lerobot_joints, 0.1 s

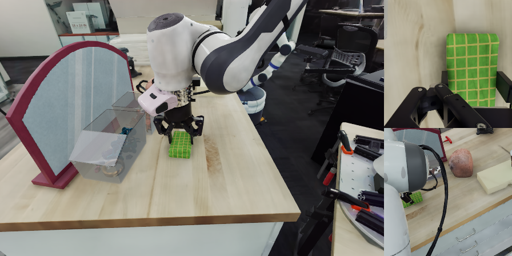R joints -1 36 32 -107 -41 132 -64, 571 264 25, 9 -19 -98, -87 -48 1, 63. Camera 271 629 393, 48 -67 -56, -82 -57 -1
{"j1.pos": -0.6, "j2.pos": 36.1, "j3.pos": 31.5, "j4.pos": -106.7, "j5.pos": -41.1, "j6.pos": 131.9, "j7.pos": -63.9, "grip.pos": 72}

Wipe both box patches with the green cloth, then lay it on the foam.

{"j1.pos": -0.4, "j2.pos": 36.1, "j3.pos": 31.4, "j4.pos": -106.4, "j5.pos": -40.9, "j6.pos": 131.8, "j7.pos": -64.1, "grip.pos": 28}
